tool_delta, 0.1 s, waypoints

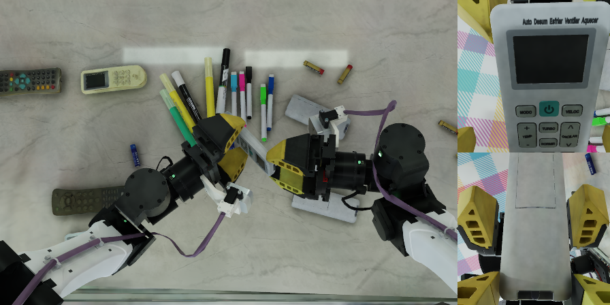R 62 682 116, -98 15 12, 10 94 -33, 44. L 9 697 162, 78 12 61, 10 95 -31, 81. Camera 847, -1 98 20, 100 1 0

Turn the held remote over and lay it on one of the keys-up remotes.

R500500500500500500490 L499502500499499500501
